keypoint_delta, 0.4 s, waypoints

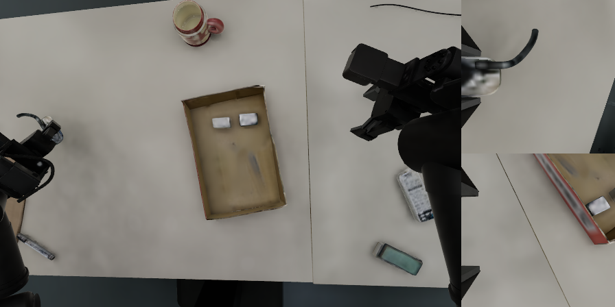R 206 565 63, -23 97 -10, 36 18 91, 75. L -615 655 42, -32 79 52, 84 -1 54, 46. Camera 739, -13 99 -3, 99 13 0

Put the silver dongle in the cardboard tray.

R500500500499499496502501504 L497483490488499487560498543
